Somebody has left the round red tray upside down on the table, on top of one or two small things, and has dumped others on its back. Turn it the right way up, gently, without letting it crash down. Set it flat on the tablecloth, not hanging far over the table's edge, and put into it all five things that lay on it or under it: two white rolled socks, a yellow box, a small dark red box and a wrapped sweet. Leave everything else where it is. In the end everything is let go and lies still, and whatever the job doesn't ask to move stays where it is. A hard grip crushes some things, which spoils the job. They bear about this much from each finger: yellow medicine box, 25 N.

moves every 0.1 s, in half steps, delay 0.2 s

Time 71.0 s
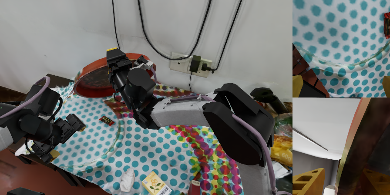C548 R472592383457477587489597520031 L437639329514595528569470566094

R500498498498500502492
R497498496498498502493
R497498496498498502493
R495468493503498506493
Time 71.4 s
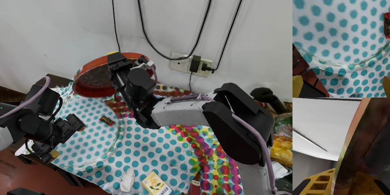C548 R472592384458477588490597521008 L437639329514595528569470566094

R492440489507498507493
R488400485513498510493
R489358479522500515493
R488320471522500517493
R496332468524500517493
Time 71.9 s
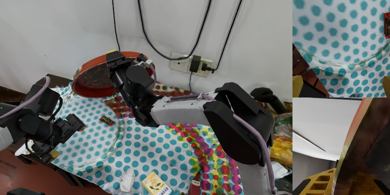C548 R471591384458479588492598519008 L437639329514595528569470566094

R501320464522500515493
R514346468520502511493
R522352469522502513493
R530358468524504517493
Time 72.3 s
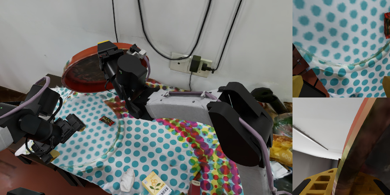C548 R466582384456479588491598519008 L437639329514595528569470566094

R527336464524504517493
R527338464524504515493
R529340462527502519493
R531352462525502519493
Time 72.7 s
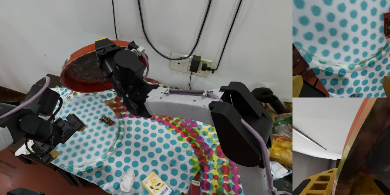C548 R465580384457481588492598518008 L437639329514595528569470566094

R531362464524502517493
R531364464524502515493
R531364464524502515493
R527346462522502515493
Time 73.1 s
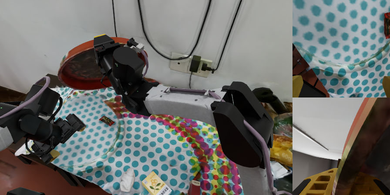C548 R465577384457479588492598519008 L437639329514595528569470566094

R524372471501500506493
R517418480481498494493
R515474488466494486493
R509508495460492487493
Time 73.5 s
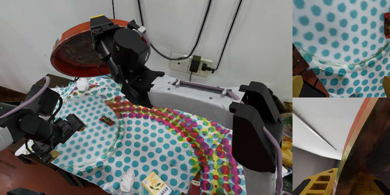C548 R467560380457475587491597523008 L437639329514595528569470566094

R509526495458488489493
R513524494460484491493
R522516487463480493493
R535510487463480493493
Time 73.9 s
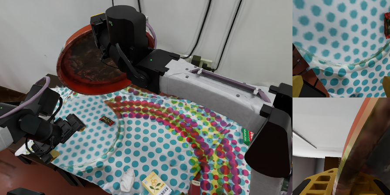C548 R468563378452504588506600499008 L437639329514595528569470566094

R549508487464480491493
R554510485466478488493
R556520480468476486493
R556530478468474484493
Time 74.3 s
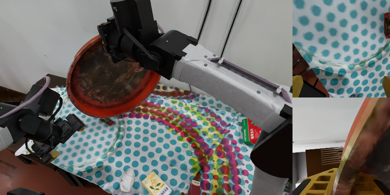C548 R473569374444529578520596478008 L437639329514595528569470566094

R555540476469472480493
R555548474469470476493
R555556472472468471493
R553560473474468471493
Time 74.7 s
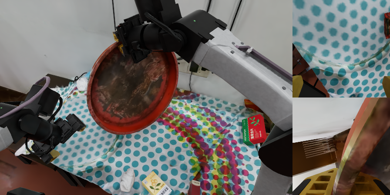C548 R483573369440550563534587463008 L437639329514595528569470566094

R549570475474466469493
R549578477473466467493
R543594486475466463493
R533616494472468459493
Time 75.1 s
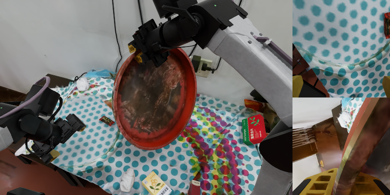C548 R494578363441567546552574458008 L437639329514595528569470566094

R526638499470468456493
R526648501470470454493
R521622505475478463493
R519618506479482464493
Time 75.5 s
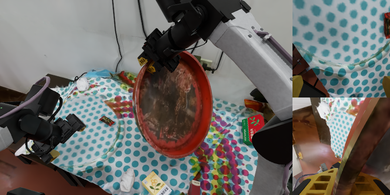C548 R500587359448580530571560462008 L437639329514595528569470566094

R521622503479482460493
R524622501477486461493
R521640503474488455493
R517646504476488453493
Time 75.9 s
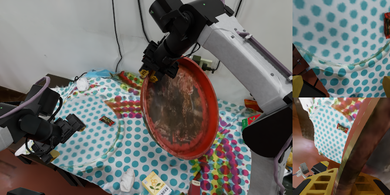C548 R502597358455587520581549469008 L437639329514595528569470566094

R518650502475488451493
R516654500477488449493
R516652498479488448493
R518656496479490446493
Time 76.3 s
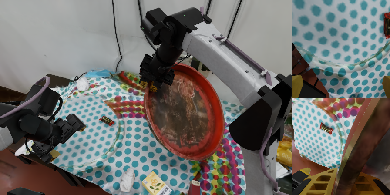C548 R502609360466593513589536472008 L437639329514595528569470566094

R524632495479494452493
R526630495481496452493
R526630497483498452493
R526640497485496448493
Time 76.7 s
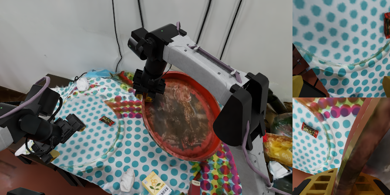C548 R499623360479598507595522477008 L437639329514595528569470566094

R529628494483498452493
R533630494483500450493
R537630493485500448493
R537636493487500445493
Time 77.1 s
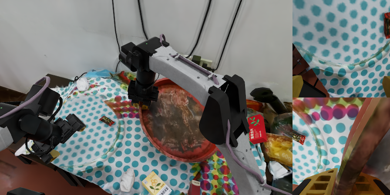C548 R497636361490599503597510480008 L437639329514595528569470566094

R541626488487502447493
R543616488488504455493
R543600490491506463493
R541594492492506467493
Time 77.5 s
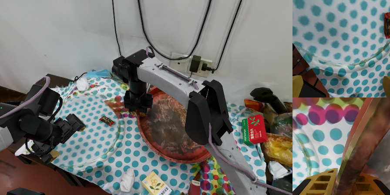C548 R495648362502600500598498482008 L437639329514595528569470566094

R547594488490506467493
R550600481487506465493
R550602479485504466493
R547604478484504468493
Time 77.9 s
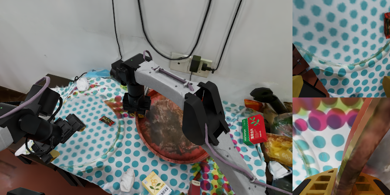C548 R494651363503600503598498481008 L437639329514595528569470566094

R543606478484504468493
R543610478484504470493
R543612478482504470493
R543612478482504470493
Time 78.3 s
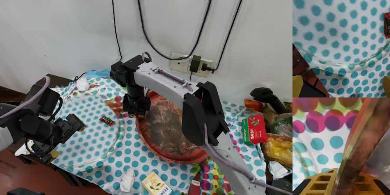C548 R494652363504600504598496481008 L437639329514595528569470566094

R543606476482504470493
R543602476482504472493
R543596474482504472493
R543592474482504474493
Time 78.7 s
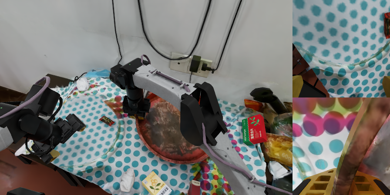C548 R494655364506600504598495481008 L437639329514595528569470566094

R543592474482504474493
R543592474482504474493
R539580475483504476493
R530558480487504482493
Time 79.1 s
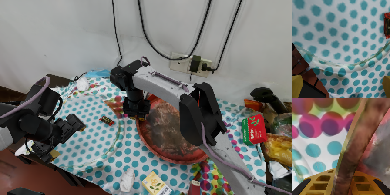C548 R495658363508600503598492481008 L437639329514595528569470566094

R517528488493504491492
R507506491496504497492
R507506491496504497493
R507504491496504497540 L501500504498500500470
